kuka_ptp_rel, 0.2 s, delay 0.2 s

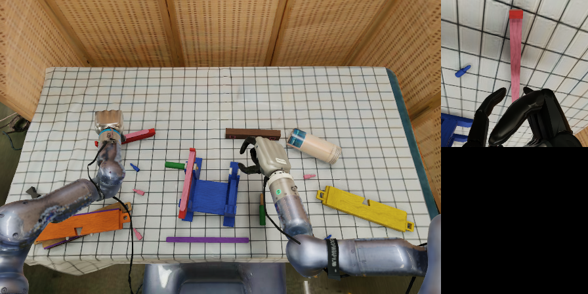R joints 51 -82 28 -117 -12 74 -36, 437 -80 189, 12 87 -48, 99 -14 -1, 27, tips -22 99 109, -40 123 135, -40 85 90, -52 87 72, -66 87 59. L joints -67 -97 -14 -48 -13 43 68, 568 306 69, 8 -25 -97, 96 29 1, 27, tips 16 96 110, 39 120 136, 33 85 81, 45 87 64, 61 89 53. Camera 204 -32 850, 37 1 -93, 1 -100 -1

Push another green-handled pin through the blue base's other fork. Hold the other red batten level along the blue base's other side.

R: PTP_REL {A1 1.16, A2 -4.85, A3 1.99, A4 1.48, A5 4.70, A6 8.20, A7 0.48}
R: GRIP(33.9)
L: GRIP(33.2)
